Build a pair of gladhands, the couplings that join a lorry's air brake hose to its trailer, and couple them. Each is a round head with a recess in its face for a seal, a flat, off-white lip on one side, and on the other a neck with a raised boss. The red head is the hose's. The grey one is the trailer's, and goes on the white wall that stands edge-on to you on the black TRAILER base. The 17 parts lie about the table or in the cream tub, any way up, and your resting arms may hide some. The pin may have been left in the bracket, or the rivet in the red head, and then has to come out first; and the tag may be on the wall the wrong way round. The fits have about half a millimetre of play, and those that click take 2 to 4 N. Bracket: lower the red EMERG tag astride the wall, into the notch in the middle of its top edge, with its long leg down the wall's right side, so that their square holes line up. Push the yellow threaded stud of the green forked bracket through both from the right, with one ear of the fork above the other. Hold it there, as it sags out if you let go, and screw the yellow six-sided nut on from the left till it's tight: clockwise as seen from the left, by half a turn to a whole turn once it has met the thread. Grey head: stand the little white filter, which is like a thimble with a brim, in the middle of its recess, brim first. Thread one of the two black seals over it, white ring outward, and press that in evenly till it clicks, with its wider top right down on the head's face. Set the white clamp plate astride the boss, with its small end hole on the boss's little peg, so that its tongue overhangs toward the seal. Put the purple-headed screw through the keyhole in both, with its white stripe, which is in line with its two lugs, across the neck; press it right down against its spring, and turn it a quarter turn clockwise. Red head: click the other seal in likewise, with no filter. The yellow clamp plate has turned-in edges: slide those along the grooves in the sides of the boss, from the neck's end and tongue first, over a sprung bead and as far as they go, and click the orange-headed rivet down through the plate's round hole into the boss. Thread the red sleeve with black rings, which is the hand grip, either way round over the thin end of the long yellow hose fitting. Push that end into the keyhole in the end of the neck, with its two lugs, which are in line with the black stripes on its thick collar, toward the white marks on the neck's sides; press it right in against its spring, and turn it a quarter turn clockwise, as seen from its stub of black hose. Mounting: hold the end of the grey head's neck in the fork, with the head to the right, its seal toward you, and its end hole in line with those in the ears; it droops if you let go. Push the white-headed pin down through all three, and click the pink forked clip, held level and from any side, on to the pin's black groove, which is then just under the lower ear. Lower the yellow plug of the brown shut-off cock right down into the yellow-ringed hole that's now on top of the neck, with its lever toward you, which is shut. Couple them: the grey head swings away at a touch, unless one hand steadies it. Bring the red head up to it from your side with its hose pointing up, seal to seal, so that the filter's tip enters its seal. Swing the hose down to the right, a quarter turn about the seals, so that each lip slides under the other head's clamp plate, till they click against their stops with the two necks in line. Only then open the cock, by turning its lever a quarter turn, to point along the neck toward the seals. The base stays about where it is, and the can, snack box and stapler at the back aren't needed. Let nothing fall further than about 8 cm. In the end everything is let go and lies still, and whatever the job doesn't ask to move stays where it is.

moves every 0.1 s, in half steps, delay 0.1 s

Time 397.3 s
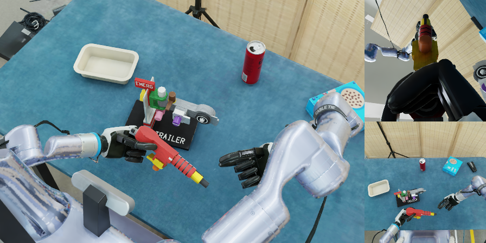C557 R522729372404497528503598521033e548647326 L484739389593468482535563570031e367710353

R476476472459530532505 L498516504545534496490e489484535
R473480472460530534505 L498516508541532494490
R472488473460530534506 L498520501543536497490
R472492473459530532506 L500522500543538497490
R469496472459532532506 L501524497542540495490
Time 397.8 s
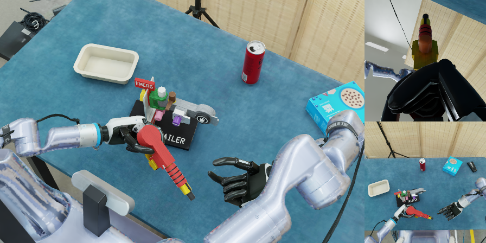C557 R516724365419487558475596487035e551656325 L483744389580481443560531573031e365704366

R466500472460532534505 L501524497539540495490
R465506474460532534505 L500524493536542494490e537474587
R465510474459532532505 L502526487535544492490e550474589
R465516474459532532506 L507518481524544485490
R467520478459532532506 L510516470520546479490
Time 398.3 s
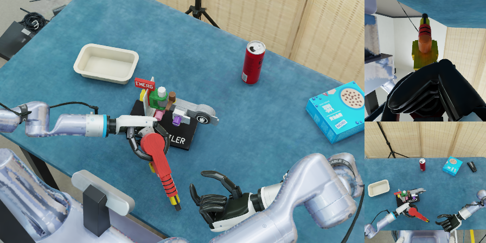C557 R508725358444494582442574466037e555662319 L483751387551502414586504551031e374700384

R464528480459532532506 L515486448510540470490
R465532482459534532505e515546460 L521458431500534465490e570514523
R466538486459534532500e512554458 L520448441496518479490e531490523
R468540489462534533500 L515450460497504495490
R467550499460534534500 L507472484
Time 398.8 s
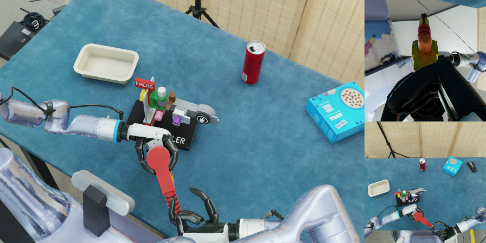C557 R499734353469516594415539466039e558673311 L487744374526500403595482526031e388701392

R468558508459532532500 L501492497
R474550526477520519500 L500502504
R481542538493508507500 Le507490512
R489522528 L502498503e510490513
R493502511
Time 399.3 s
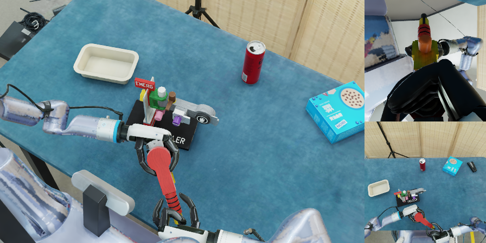C557 R493746357482533593404516476039e554687308 L488742373526500404595482526031e386699394

R499496503
R499498503
R499498503
R499498503
hold
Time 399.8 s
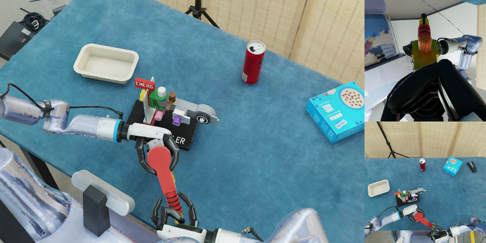C557 R492747358482532593404516476039e554688308 L488742373527499404595482526031e387699394

hold
hold
R498502513
R495508526
R495508529
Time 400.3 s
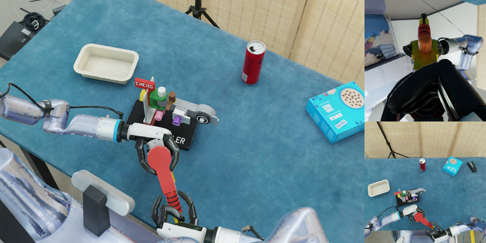C557 R492747360482533593404516476039e553689309 L488742373527499404595482526031e387698394

R494508525503498501500
R495506519
R494504518
R496502509500500500494
R499500506500500500494
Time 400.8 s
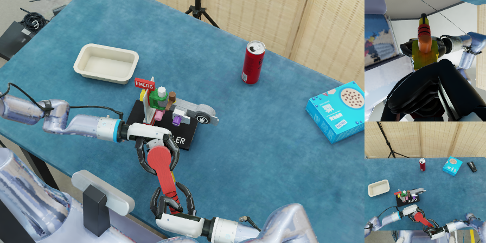C557 R491749365481532593404516475039e550692312 L488742373527499404595482526031e387698394

R499502503500500500492
R499502503500500500493
R500500500500500500467
R500498500500500500470
R500500500500500500474
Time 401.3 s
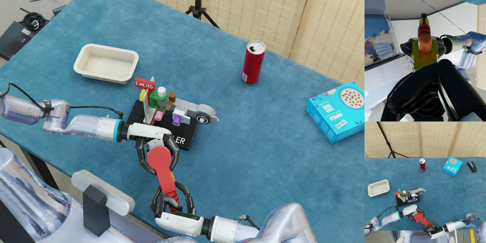C557 R491749366481532593404516475032e549693313 L488742373526499404595482526031e387698394

R500500500500500500474
R500500500500500500474
hold
L500502500500500500514
L500502500500500500506
L499500503500500500519
L499500503500500500516
L499502503500500500509
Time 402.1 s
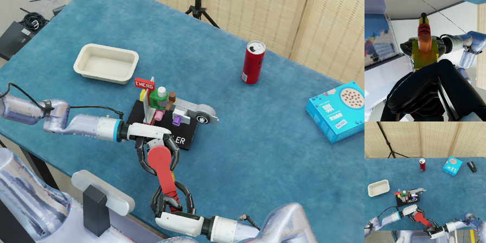C557 R491749366481532593404516475032e549693313 L488742373526499404595482526037e387698394

L499502503500500500505
L501502502500500500505
hold
hold
hold
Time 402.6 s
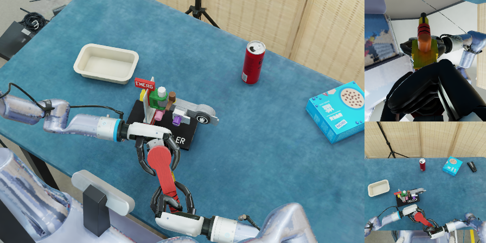C557 R491749366481532593404516475032e550690313 L488742373526499404595481526040e387698395

hold
R501480502499496491490 L495514526
R504460502499494484490 L490528553
R512456512501488464490 L458524566518500506500
R515466517502482450490 L428512566532502511500
R518474522503480444490 L402494563540502515500
R518480522503480444490 L395480551544504515500e424392521
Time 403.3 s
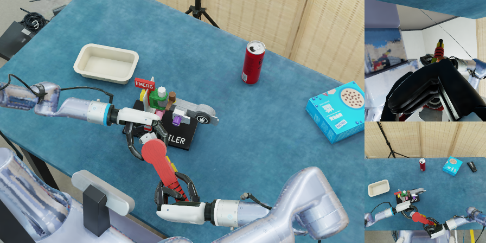C557 R492741368481537591415541466032e554667320 L477745387525515404596483523040e386692397

R519484523503480444490 L394476549542504514500e433390513
R521486527503480444490 L395476555540502515500
R521488527503480444490 L397480561540500515500
R520490528503480444490 L402480565539502514500
R519492531503478444490 L407484574541502513500
